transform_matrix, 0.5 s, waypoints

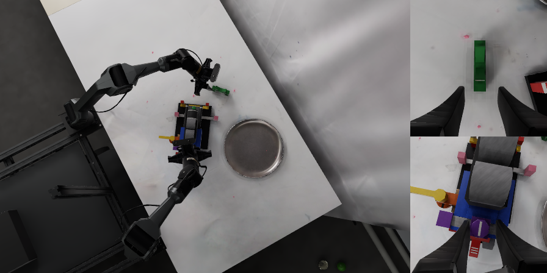R 336 -50 150, 20 50 -84, 93 -36 0, 30. L 554 165 65, 34 -37 -86, -74 -67 0, 40. Camera 310 -223 1442, 8 14 -99, 88 -48 0
right matrix: 0.300 0.934 0.196 0.336 0.787 -0.358 0.502 -0.050 0.539 0.004 -0.842 0.150; gripper: 0.030
left matrix: 0.577 -0.743 0.339 0.554 -0.643 -0.669 -0.372 0.165 0.503 -0.003 -0.864 0.065; gripper: 0.040

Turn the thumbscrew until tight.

right matrix: 0.058 0.998 0.041 0.335 0.831 -0.071 0.552 -0.047 0.554 0.002 -0.833 0.152
left matrix: 0.583 -0.736 0.345 0.555 -0.637 -0.677 -0.369 0.165 0.505 -0.005 -0.863 0.065
